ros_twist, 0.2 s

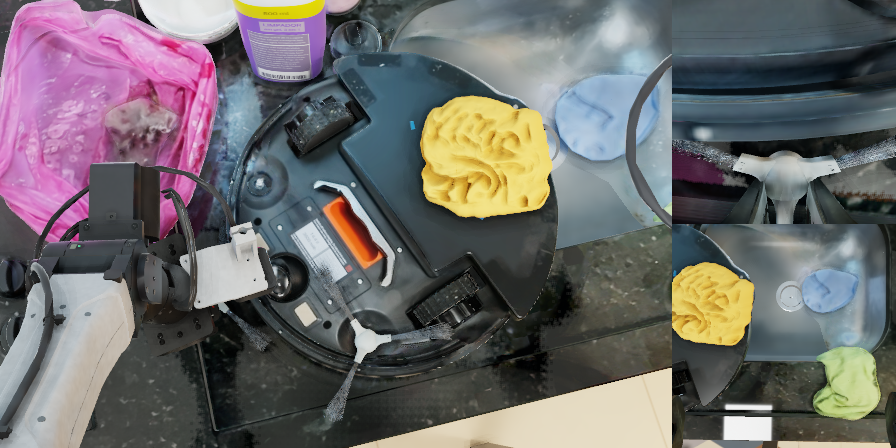R 279 -288 303, 45 3 -89, 3 -100 -1, 98. L 305 150 4, 3 -23 -97, -99 -13 0, 22. Camera 163 40 790, 23 -6 -97, -23 -97 0

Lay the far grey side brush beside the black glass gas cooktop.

right_twist: {linear: {x: 0.000, y: 0.000, z: 0.000}, angular: {x: 0.00, y: 0.00, z: 0.00}}
right_gripper: {position: 0.098}
left_twist: {linear: {x: -0.009, y: 0.039, z: 0.100}, angular: {x: -0.07, y: -0.11, z: 0.00}}
left_gripper: {position: 0.000}
